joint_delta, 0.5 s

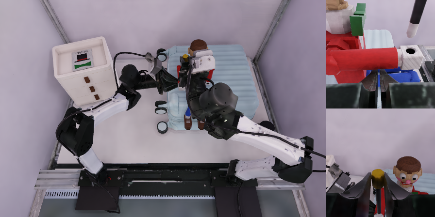R joints 67 69 78 17 54 -22, 253 -72 524, 95 17 27, 18 -98 0, 18. L joints -33 97 67 46 55 -14, 306 -65 339, 1 -99 16, -100 -1 1, 0. Camera -198 -24 971, 52 4 -85, 1 -100 -4

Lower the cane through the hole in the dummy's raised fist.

R502501497500501495482
